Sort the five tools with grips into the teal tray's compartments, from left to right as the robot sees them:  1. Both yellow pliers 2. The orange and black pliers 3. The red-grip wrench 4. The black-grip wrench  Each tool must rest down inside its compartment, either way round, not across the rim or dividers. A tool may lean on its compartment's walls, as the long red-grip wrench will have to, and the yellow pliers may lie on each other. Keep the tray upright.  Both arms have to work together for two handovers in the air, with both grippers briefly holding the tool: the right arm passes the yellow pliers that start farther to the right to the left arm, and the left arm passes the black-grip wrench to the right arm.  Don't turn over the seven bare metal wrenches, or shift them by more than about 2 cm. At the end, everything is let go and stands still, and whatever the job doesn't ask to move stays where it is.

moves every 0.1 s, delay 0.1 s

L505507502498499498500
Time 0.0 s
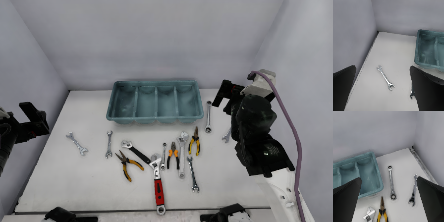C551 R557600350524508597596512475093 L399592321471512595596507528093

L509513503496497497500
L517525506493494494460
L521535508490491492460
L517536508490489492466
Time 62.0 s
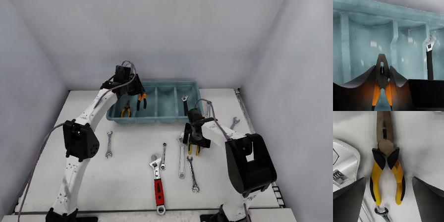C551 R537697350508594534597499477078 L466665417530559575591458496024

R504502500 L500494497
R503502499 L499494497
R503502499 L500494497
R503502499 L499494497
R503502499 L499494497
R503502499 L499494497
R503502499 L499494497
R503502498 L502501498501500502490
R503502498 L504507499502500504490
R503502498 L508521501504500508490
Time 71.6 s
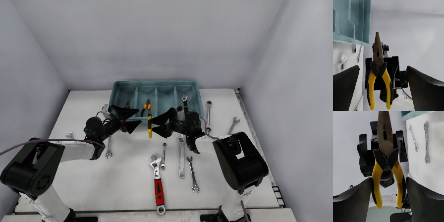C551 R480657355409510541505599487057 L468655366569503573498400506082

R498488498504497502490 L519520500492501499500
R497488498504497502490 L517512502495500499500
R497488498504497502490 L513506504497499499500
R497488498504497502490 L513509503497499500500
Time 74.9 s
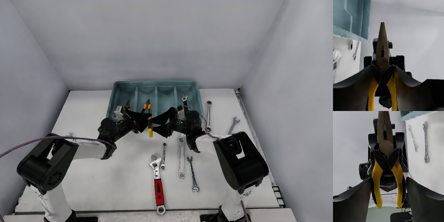C551 R481657356409511540506599487057 L481657366571504571495401510040

R497489497505498502490 L499513500496499503490
R497489497505498503490 L499512500496499503490
R497489497505498503490 L499512500496499503490
R497489497505498503490 L499512500496499503490
R497489497505498503490 L499512500496499503490
R497489497505498503490 L499512500496499503490
R497489497505498503490 L499512500497499503490
R497489497505498502490 L499512500497499503490
R497489497505498502490 L499512500497499502490
R497489497505498502490 L499511500497499502490
R497489497505498502534 L499512500497499502490
R497489497505498502534 L499512500497499502490
R497489497504498502532 L499511500497499503490
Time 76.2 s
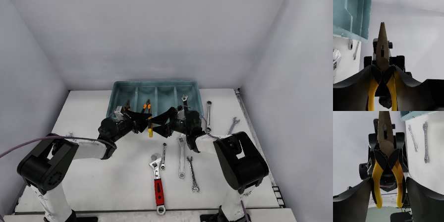C551 R481655356409509540505599489073 L481658366570505571496401512040

R498498497 L499504498
R498500498 L500503498
R498500498 L500502498
R498500498 L500502498
R507499498 L493502498
R515499498 L486502498
R523499497 L479495503501501505490
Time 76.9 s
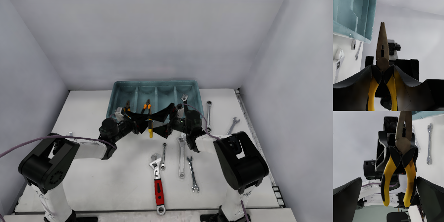C551 R481654356408507539505600492092 L481660367570507571496401514040

R530499497 L474488507501501508490
R530502491500502496468 L466478516502499515490
R531505487501505492468 L461469525504498521490
R525512480501507484476 L463459527506499524490
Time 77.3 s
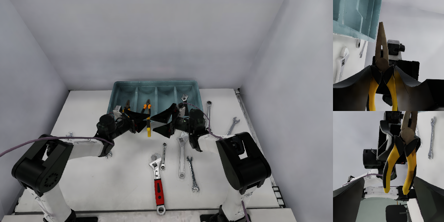C551 R484650354406504535503600497072 L476661369570517570505402520039

R518531475498508477500 L474440523511504523490
R513549483490508477500 L485438513513506516490
R512564482487510473500 L484439512512506517490
R513572482486512470500 L481443513511506518490
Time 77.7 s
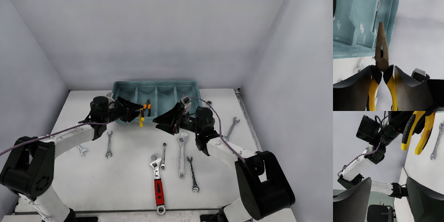C551 R487639346406503535509598517060 L468656378562534570528406521039

R514571487484513473500 L484449510510505514490
R515563490485511477500 L487452508512504508490
R517564489486512475500 L484460511510503511490
R517568483487513470500 L480455518509503516490
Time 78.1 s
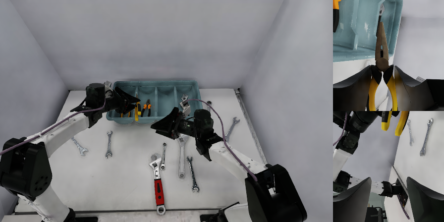C551 R486642341409513538522596519060 L465649380559544568543412519039

R516564482488512472500 L482447523512503513490
R519563477490512469500 L478446527513502515490
R522569477490513466500 L475458525510502518490
R522573482487513469500 L481469520508502514490
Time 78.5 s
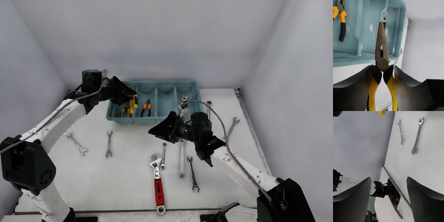C551 R485643336412522543535591524060 L461639386553550568557419515039

R524570488486511473500 L485475513508502508490
R526567496485511478500 L489481502507502503490
R526567498484511479500 L493476503508501501490
R524566487487511474500 L489465516510501505490
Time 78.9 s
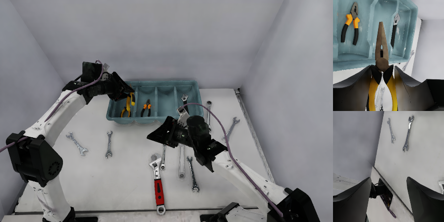C551 R485645333417530546544586525060 L457640388548558566567427516039

R523567476491511468500 L483456528512502510490
R523567467493511462500 L481452532513502512490
R527564475493511466500 L482462521511501508490
R533565489491512470500 L485476506507501505490
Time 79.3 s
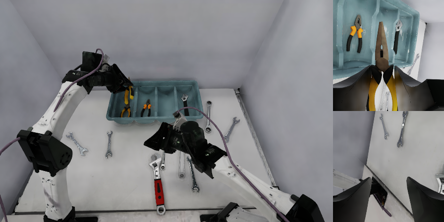C551 R482647326421537548554580527060 L455634396543560567574434512039

R535564501489513474500 L490482500506501501490
R533564492491513470500 L490475509508501502490
R531564481494512464500 L483468508511501505490
R530564472497512459500 L475465504512501509490
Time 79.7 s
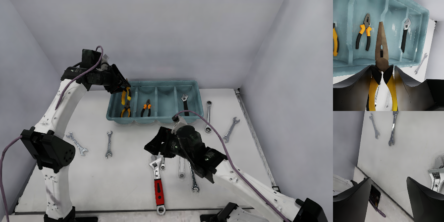C551 R483651323427544552562574526060 L452636395539565565578440514039

R533561470500512456500 L466473499511501515490
R538557476503515455500 L461476499512502519490
R542556479505516453500 L465484510514502521490
R546557482506517452500 L471497520514503523490
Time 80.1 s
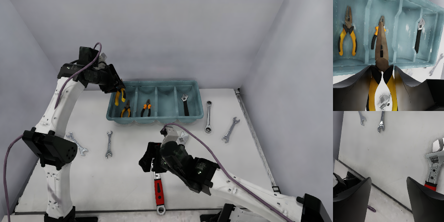C551 R479655311436555554575559530060 L445637393529571564588453512039

R548555493504517458500 L480493520513502516490
R551553504502516463500 L488490518512502510490
R553546511501515469500 L494485516511501504490
R548544505503514467500 L496491522512501507490
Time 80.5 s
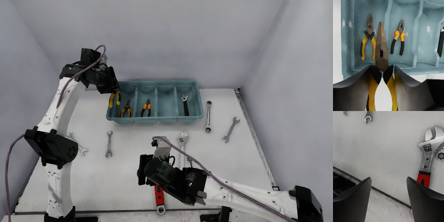C551 R479659305448562559585543529060 L438642395518574565595470509039

R544545495505513463500 L497502529512502512490
R543546493505512462500 L498506531512502513490
R546546493506511461500 L502511535513502515490
R551543499507513461500 L503507538515502516490
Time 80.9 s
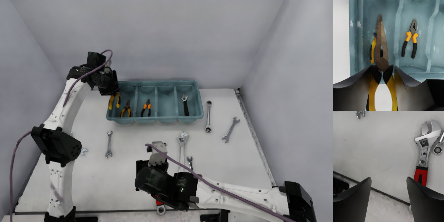C551 R478663300456565562590534528060 L437650398509578562598482508039

R551538502508512463500 L502497537517502513490
R549538504508511466500 L502498537516501510490
R551538509508510469500 L501495535515501506490
R551536512508510471500 L501492534515500504490
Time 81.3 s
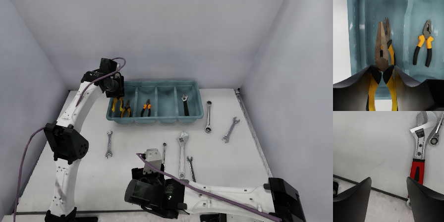C551 R478667296465569564594523526060 L438660402499578563600498504039

R550535512508508472500 L502489532515500502490
R550533511507508472500 L504481529516500500490
R550535513507507472500 L505475528516500498490
R550537515507507473500 L506474527516500497490
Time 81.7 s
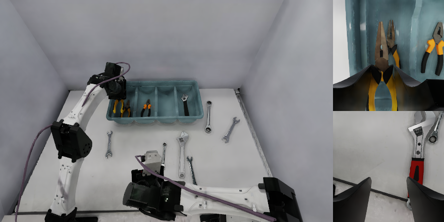C551 R478669296468569565595522524060 L437666405495578563600504504039

R551538516507507473500 L506478526515500496490
R551540517507506473500 L506479526514500496490
R551541517507506473500 L506479525514500496490
R551541517507506473500 L506480525514500496490
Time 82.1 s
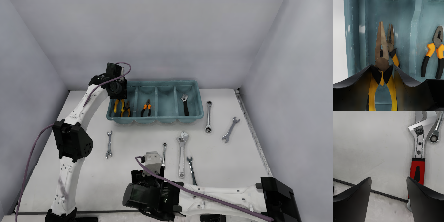C551 R478670296468569565595522524060 L437668407494577564600504504039

R551539517507506473500 L505477524514500496490
R551536517507506472500 L505473523515500496490
R552534516507506472500 L505472521514500496490
R553533516507506472500 L505473520513500496490
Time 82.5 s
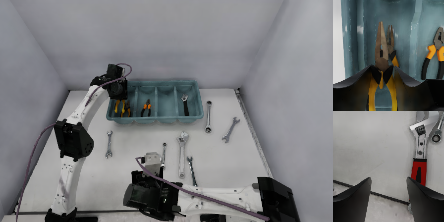C551 R477672296467569565594523524060 L437670408495576564600504504039

R553532515507506472500 L504473519513500496490
R553532515507506472500 L504473519513500496490
R554532515507506472500 L504472519513500496490
R554532515507506472500 L504472519513500496490
R554532515507506472500 L504473519513500496490
R554532515507506472500 L504473519513500496490
R554532515507506472500 L504472519513500496490
